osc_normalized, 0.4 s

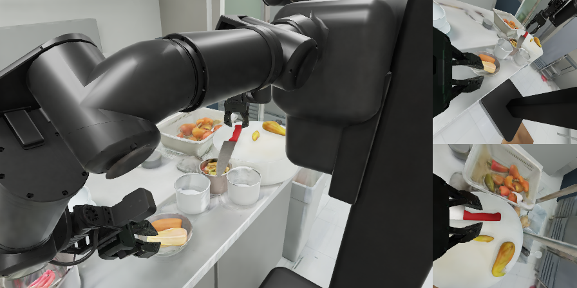R 381 -250 159, 21 -33 -92, -90 -44 -5, 39. L 203 360 145, 4 -69 -72, -80 41 -44, 20. Camera -227 663 685, 54 -69 -48, -79 -61 -1

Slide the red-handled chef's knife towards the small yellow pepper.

[0.040, -0.019, -0.080, -0.072, 0.029, -0.081, -0.11, 0.000, 0.000, 0.000, 0.000, 0.000, 0.000, 0.56]
